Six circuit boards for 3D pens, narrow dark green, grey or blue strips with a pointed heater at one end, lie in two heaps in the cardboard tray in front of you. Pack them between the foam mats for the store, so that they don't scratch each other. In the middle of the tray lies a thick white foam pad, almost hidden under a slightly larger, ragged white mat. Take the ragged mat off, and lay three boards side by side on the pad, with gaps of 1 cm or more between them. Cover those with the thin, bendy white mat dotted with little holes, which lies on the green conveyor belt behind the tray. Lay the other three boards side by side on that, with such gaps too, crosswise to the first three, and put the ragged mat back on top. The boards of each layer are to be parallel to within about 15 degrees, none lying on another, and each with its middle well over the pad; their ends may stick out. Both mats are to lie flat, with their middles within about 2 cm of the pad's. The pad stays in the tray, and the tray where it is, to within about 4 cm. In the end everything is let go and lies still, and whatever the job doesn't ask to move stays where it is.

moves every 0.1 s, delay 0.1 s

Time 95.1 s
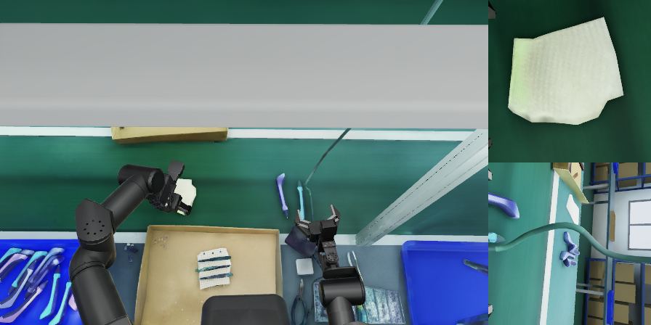C566 R554810347489526596599498512107e564774210 L432836349501600500596499472107e408730295

L498507500
L499507500
L499508500
L499507500
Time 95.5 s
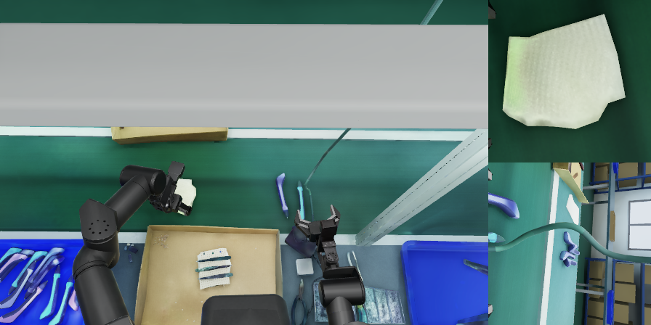C566 R554810347489526596599498512107e564774210 L432838349501600500596499472107e409731295

L498506499
L498503499
hold
hold
